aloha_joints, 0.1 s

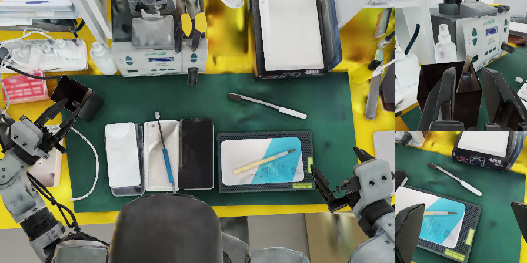R joints 11 -37 -68 -49 15 74 83, 171 -277 183, 74 32 -59, 38 -93 -4, 82. L joints -5 22 40 -7 -19 11 -73, 264 225 120, 78 -62 -7, -62 -78 -2, 25. Camera 134 -5 854, 12 -3 -99, 3 -100 3
[-0.085, 0.387, 0.700, -0.116, -0.333, 0.197, -1.274, 0.30, 0.189, -0.641, -1.190, -0.862, 0.266, 1.292, 1.455, 1.00]

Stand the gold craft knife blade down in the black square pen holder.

[-0.058, 0.403, 0.730, -0.131, -0.363, 0.212, -1.293, 0.31, 0.189, -0.641, -1.190, -0.862, 0.266, 1.292, 1.455, 1.00]
